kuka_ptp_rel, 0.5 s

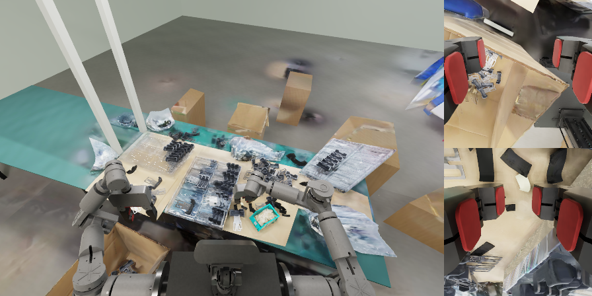R joints 2 94 -9 -59 -96 -75 57, 577 -155 32, 26 3 -97, -13 99 0, 52. L joints -148 -61 125 -111 -73 133 -66, 380 432 157, -1 -1 -100, 1 -100 1, 106. Camera -116 28 1238, 70 -2 -71, 0 -100 3

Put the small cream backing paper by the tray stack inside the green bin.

R: PTP_REL {A1 -1.90, A2 1.52, A3 -0.58, A4 2.34, A5 -1.06, A6 1.18, A7 -0.34}
R: GRIP(32.1)
